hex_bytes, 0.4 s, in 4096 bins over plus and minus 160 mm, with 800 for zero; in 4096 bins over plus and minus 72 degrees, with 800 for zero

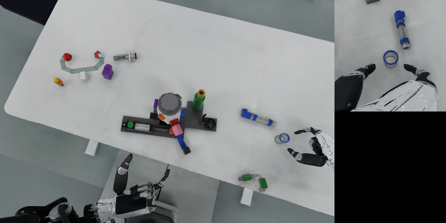R 373 705 104, -58 75 32, 48 0 88, 50, tips -1 94 197, -1 172 206, -11 117 143, -31 122 144, -48 129 144. L -56 594 26, 40 -19 90, 89 32 -34, 93, tips 25 75 196, 26 190 207, 31 119 145, 50 121 142, 66 128 140. Camera 760, -2 96 27, 100 2 0

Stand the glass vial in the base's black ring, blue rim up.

80180D8D9800800800836800800800800800800800800800800800800800800800800800800800800800000800800800800800800800800800800800800800800800
